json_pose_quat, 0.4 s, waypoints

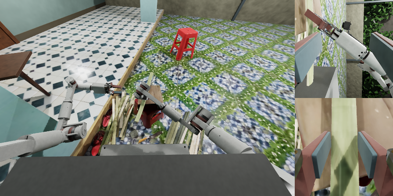R 662 3 405, 59 -13 -80, -24 -97 -2, 34. L 635 185 529, 3 -99 -13, -4 -13 99, 59. Base. Camera 117 0 1094, 61 -2 -79, -2 -100 2
{"right": {"position": [0.662, 0.003, 0.405], "rotation": [0.030, 0.940, -0.117, 0.318], "gripper": 0.034}, "left": {"position": [0.635, 0.185, 0.529], "rotation": [0.660, 0.751, -0.009, 0.024], "gripper": 0.059}, "base": [0.000, 0.000, 0.000]}

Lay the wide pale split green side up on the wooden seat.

{"right": {"position": [0.664, 0.002, 0.398], "rotation": [0.035, 0.942, -0.115, 0.314], "gripper": 0.016}, "left": {"rotation": [0.660, 0.751, -0.008, 0.024], "gripper": 0.060}}
